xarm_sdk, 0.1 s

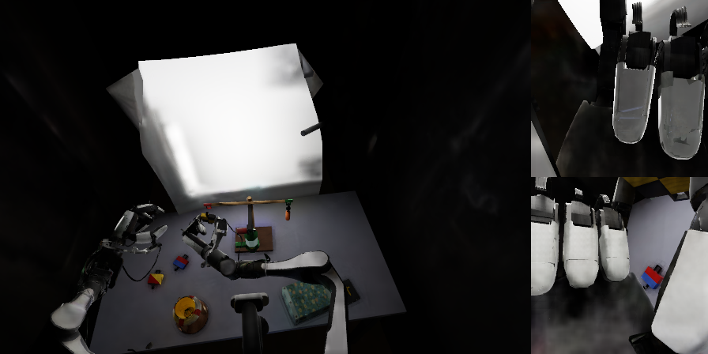R 538 161 250, 84 -21 -50, -24 -97 0, 52, tips 42 106 68, 45 28 76, 27 72 3, 40 72 -13, 54 69 -27. L 469 291 374, 20 -98 4, 95 21 23, 39, tips 29 -96 68, 27 -30 71, 28 -67 7, 43 -64 -4, 59 -60 -15. Camera -71 -33 1175, 65 -4 -76, -9 -100 -3
right.set_servo_cartesian([537.6, 160.5, 250.0, -179.6, -60.2, -14.5])
right.set_gripper_position(473)
right.move_thumb(42.4, 105.7, 67.9)
right.move_index(44.7, 27.7, 75.6)
right.move_middle(27.1, 71.9, 3.0)
right.move_ring(40.3, 72.1, -12.6)
right.move_little(53.5, 69.0, -27.0)
left.set_servo_cartesian([469.1, 291.1, 373.7, 80.8, 76.6, 2.7])
left.set_gripper_position(358)
left.move_thumb(29.2, -96.0, 68.4)
left.move_index(27.2, -30.4, 70.7)
left.move_middle(27.6, -67.2, 6.7)
left.move_ring(42.8, -63.9, -4.4)
left.move_little(59.3, -59.8, -14.6)

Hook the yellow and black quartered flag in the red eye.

right.set_servo_cartesian([544.8, 157.8, 249.8, -180.3, -61.0, -13.9])
right.set_gripper_position(306)
right.move_thumb(42.4, 105.8, 67.9)
left.set_servo_cartesian([469.1, 291.2, 373.8, 80.8, 76.6, 2.7])
left.set_gripper_position(409)
left.move_thumb(29.2, -95.3, 68.3)
left.move_index(27.3, -30.9, 70.6)
